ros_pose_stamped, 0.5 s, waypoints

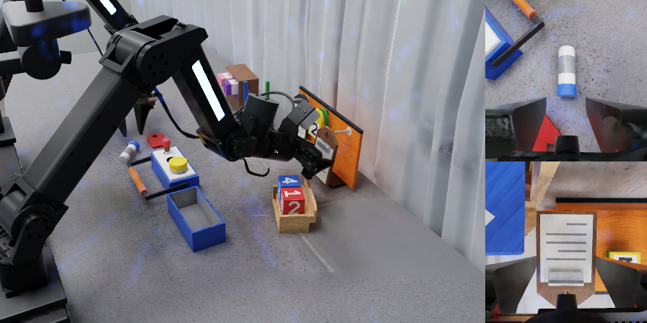R 589 -150 89, 92 -8 -38, 8 100 0, 72. L 299 219 46, -15 -49 -86, -70 67 -26, 43. Camera 23 -833 611, 41 74 -53, 87 -49 0
right_pose: {position: {x: 0.5886, y: -0.1503, z: 0.0891}, orientation: {x: 0.035, y: 0.830, z: -0.022, w: 0.556}}
right_gripper: {position: 0.0715}
left_pose: {position: {x: 0.2992, y: 0.2190, z: 0.0457}, orientation: {x: 0.352, y: -0.897, z: 0.209, w: 0.168}}
left_gripper: {position: 0.0427}

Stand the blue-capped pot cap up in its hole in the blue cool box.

right_pose: {position: {x: 0.5926, y: -0.1498, z: 0.0955}, orientation: {x: 0.033, y: 0.824, z: -0.020, w: 0.566}}
right_gripper: {position: 0.0612}
left_pose: {position: {x: 0.2991, y: 0.2189, z: 0.0456}, orientation: {x: 0.351, y: -0.897, z: 0.209, w: 0.168}}
left_gripper: {position: 0.0434}
